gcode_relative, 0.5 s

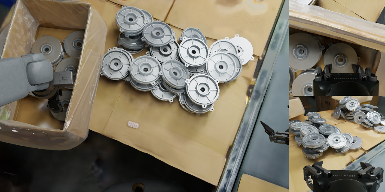R 301 -467 168, 77 30 -57, 37 -93 0, 102. L 450 225 71, -1 0 -100, -100 0 1, 56. Camera 132 -30 1140, 27 -3 -96, -12 -99 0

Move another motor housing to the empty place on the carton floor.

T2 G91 G1 X1.9 Y-1.1 Z-13.7 A0.0 B-0.2 C0.0 S56.2
